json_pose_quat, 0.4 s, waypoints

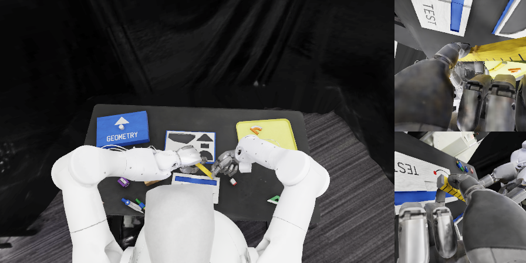R 354 -99 105, -73 65 -20, -29 -3 96, 16, tips -42 -84 195, -41 -106 195, -22 -77 99, -3 -78 93, 16 -85 82. L 395 -43 123, 2 -32 -95, 74 -63 22, 17, tips -45 79 195, -47 105 194, -28 75 100, -8 77 94, 9 86 86. Camera 78 -28 1154, 43 -1 -90, -1 -100 0
{"right": {"position": [0.354, -0.099, 0.105], "rotation": [0.196, 0.394, -0.667, -0.601], "gripper": 0.016, "thumb": [-0.042, -0.084, 0.195], "index": [-0.041, -0.106, 0.195], "middle": [-0.022, -0.077, 0.099], "ring": [-0.003, -0.078, 0.093], "little": [0.016, -0.085, 0.082]}, "left": {"position": [0.395, -0.043, 0.123], "rotation": [0.150, 0.901, 0.404, -0.056], "gripper": 0.017, "thumb": [-0.045, 0.079, 0.195], "index": [-0.047, 0.105, 0.194], "middle": [-0.028, 0.075, 0.100], "ring": [-0.008, 0.077, 0.094], "little": [0.009, 0.086, 0.086]}}

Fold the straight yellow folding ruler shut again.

{"right": {"position": [0.352, -0.095, 0.104], "rotation": [0.194, 0.394, -0.668, -0.601], "gripper": 0.011, "thumb": [-0.041, -0.086, 0.195], "index": [-0.040, -0.104, 0.194]}, "left": {"gripper": 0.009, "thumb": [-0.046, 0.079, 0.195]}}
